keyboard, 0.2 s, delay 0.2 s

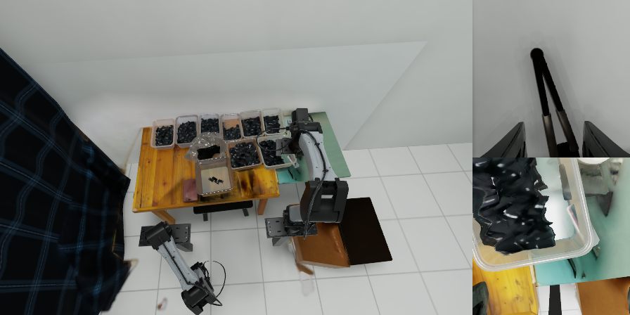R 213 797 469, 1 97 25, 100 0 -3, 97. L -235 1406 -64, -11 89 -44, -99 -15 -5, 40. Camera 1428, -2 87 49, 100 2 0

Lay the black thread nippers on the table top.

L> x1
